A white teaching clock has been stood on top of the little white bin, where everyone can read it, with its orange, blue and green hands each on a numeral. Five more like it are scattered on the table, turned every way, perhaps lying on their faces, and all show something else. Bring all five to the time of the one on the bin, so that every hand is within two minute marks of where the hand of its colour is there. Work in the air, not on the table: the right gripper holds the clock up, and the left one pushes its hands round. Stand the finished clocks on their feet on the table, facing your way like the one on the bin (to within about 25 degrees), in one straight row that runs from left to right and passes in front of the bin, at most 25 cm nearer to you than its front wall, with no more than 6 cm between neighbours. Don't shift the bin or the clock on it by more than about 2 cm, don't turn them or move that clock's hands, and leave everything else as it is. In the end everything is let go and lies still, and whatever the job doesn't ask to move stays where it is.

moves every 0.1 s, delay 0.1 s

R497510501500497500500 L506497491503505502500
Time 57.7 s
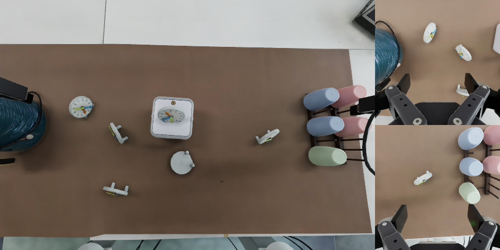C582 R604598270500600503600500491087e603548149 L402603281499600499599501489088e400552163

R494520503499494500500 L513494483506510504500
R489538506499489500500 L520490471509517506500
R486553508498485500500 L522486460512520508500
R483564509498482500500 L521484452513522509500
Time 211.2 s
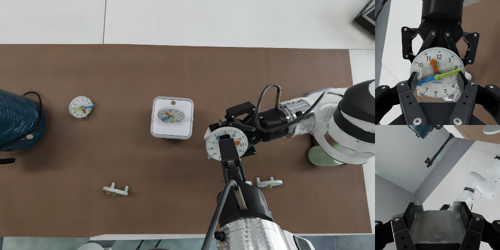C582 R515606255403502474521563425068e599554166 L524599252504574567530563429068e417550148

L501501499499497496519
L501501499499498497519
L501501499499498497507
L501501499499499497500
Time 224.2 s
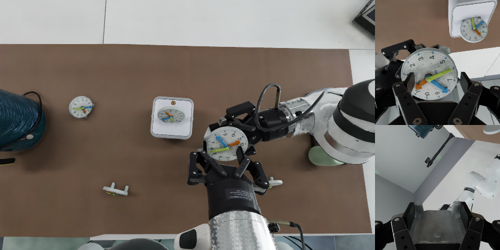C582 R515606256403501474521563425068e599554166 L521600253506575566402493517076e416549146

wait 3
L500500500
L499501501
L499501502
L499501502
L499502500500489491500
L499503499499478481500
L500504498499472476500
L500504497499472476500
L500502498500481484500
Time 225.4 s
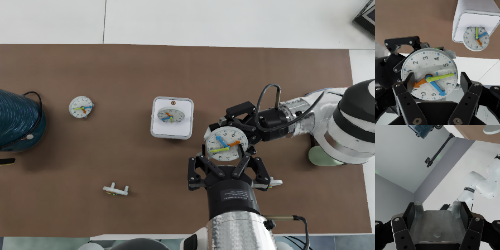C582 R515606256403501474521563425068e599554166 L521601253506575566400509498076e416549146

L500501499500489491500
L499500500501494495500
L499499500501496497500
L498494495501497498500
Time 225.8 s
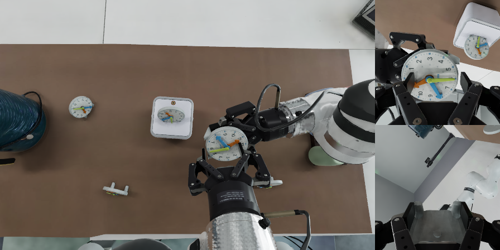C582 R515606256403501474521563425068e599554166 L521601253506575565403519487076e416549146

L498488490
L504481480
L509475470
L520474462
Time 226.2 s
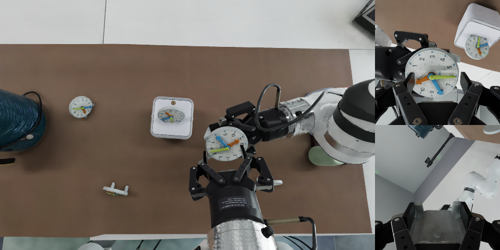C582 R515606256403501474521563425068e599554166 L522598250507575566403520487076e415549145

L529473458
L533476462
L533480469
L525487486
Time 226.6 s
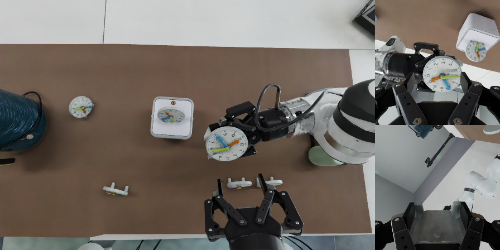C582 R515606256403501474521563425068e599554166 L529591236506575566403520487076e415549141

L518494500
L513499511
L510500514
L509500513
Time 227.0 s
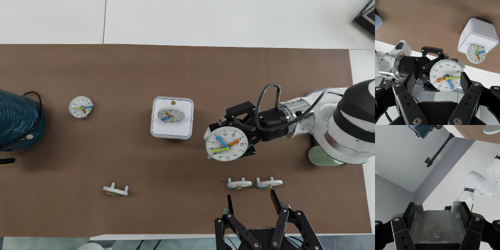C582 R515606256403501474521563425068e599554166 L532589231507575566403520487076e416549142

L508498512
L509498509
L508499505
L506499502
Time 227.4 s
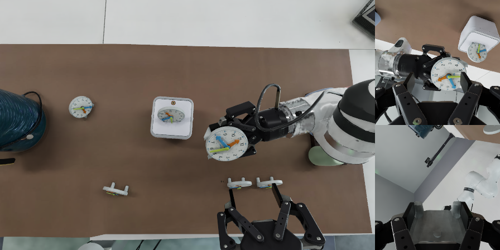C582 R515606256403501474521563425068e599554166 L533589234505575566403520485076e418549144

L502499500
L499498499
L498498498
L498499498
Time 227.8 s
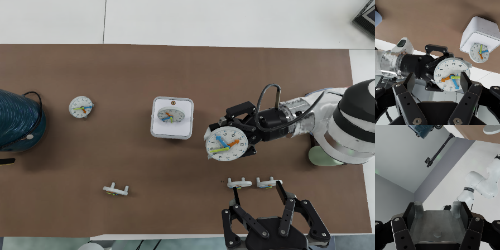C582 R515606256403501474521563425068e599554166 L534589234506575566403521485076e419550146

L497499498
L497500499
L497500499
L497500499
L497500499
L497500499
L497500499
L497500499
L497500499
L497500499
L497500499
L497500500
L498500500
hold
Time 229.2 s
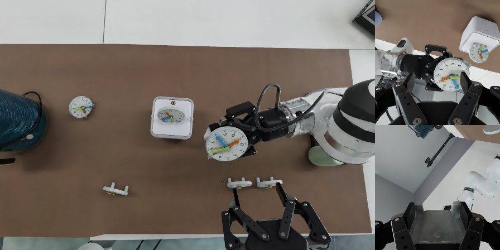C582 R515606256403501474521563425068e599554166 L534589234505575566403520485076e419550146

hold
hold
hold
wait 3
R501511494502496495490 L489500506497491494473
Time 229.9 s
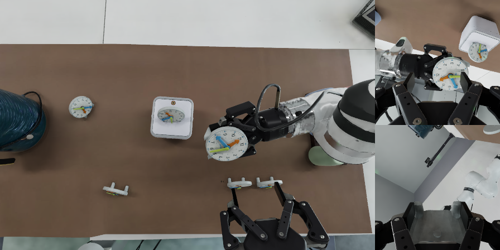C582 R515606256403501474521563425068e599554166 L534589234505575566403520485076e419550145

R502522488504493491490 L477500511495481489473
R503537480506488485490 L463501516492470483473
R504546476508485481490 L455501517489463480487
R503550475509484479490 L451501518488460478500
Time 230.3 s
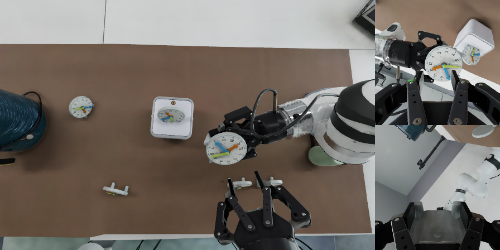C582 R516611251406509468530562428068e598554166 L527589238500576565411530465048e418550145

R502551478510483478490 L451501518488459477500
R501552480511483477490 L452502517489458477500
R501553482512483477490 L453504517490457478500
R501553484512483477490 L455508516491456479500
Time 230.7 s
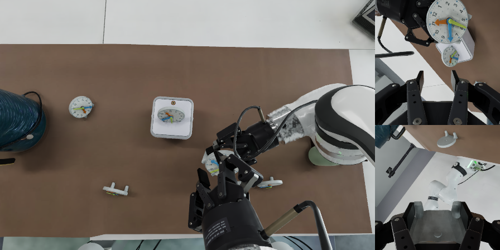C582 R518625242416530455553559439068e597554166 L511589246492583556444542429048e415549145

R502553484511483477490 L457511515491456479500
R503553485511482477490 L459514515491456479500
R504554485511483477490 L459516515491456480500
R504554486511483477490 L460519514492456481500
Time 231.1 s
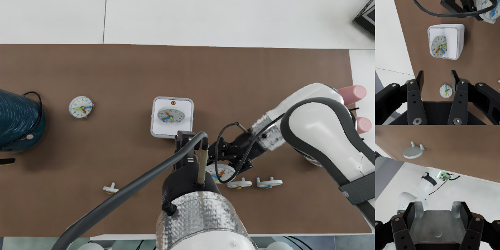C582 R518638234430548447572551453068e595554166 L497592252486587547486545412048e414549146

R504555486510483477490 L461521514493456483500
R505555485510484477490 L462524513493455483500
R505555485510485476490 L464527513493455484500
R505554485510485476490 L465529514493455484500
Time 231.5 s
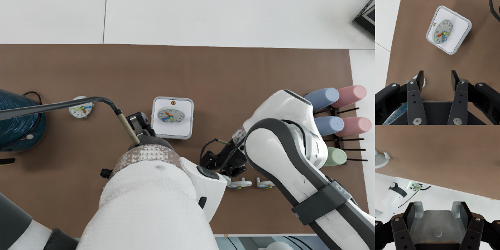C582 R520654226455568442589537474068e591555166 L480597259482592534542538418048e412549148

R505553485511485476490 L467531515493454485500
R505553486511485477490 L468533516493454486500
R505553487511485477490 L470534517493454487500
R505552489510487479490 L471534518493454488500
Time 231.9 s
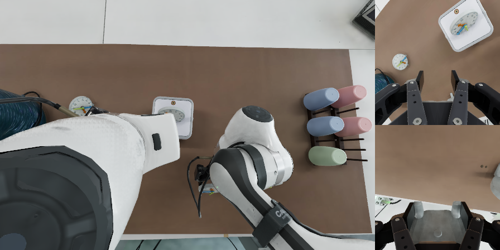C582 R521669218481579442598517491068e586556166 L466605264481596523581528448048e410549150

R504550492510488482490 L471534519493454488500
R502544498508492487490 L471533519493453489500
R501538503506496492490 L471533519493453489500
R501530508505498495490 L472532520493453490500
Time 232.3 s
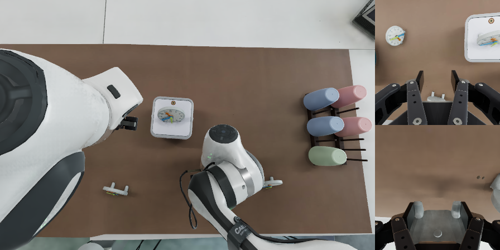C582 R522681212499584445600503503068e582558167 L455613269482598512597519488048e409550155

R502525512504499496490 L473531521493453491500
R501520513504499497490 L473530522493453492500
R500517513505499497490 L474529523493453492500
R500513513505499497490 L475529525493453493500
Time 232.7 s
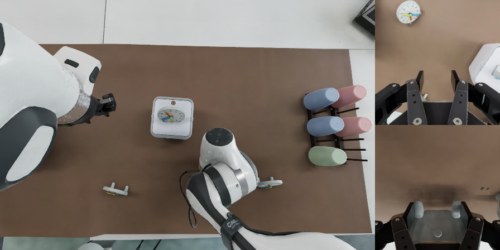C582 R523688211500584445600501503068e580559170 L440623274486599500589513543048e407551161

R500510513505499497490 L474529526492453493500
R500508513504498497490 L474529527492453494500
R500507513504498497490 L474529528492453494500
R500507512504498497490 L474529528492453495500
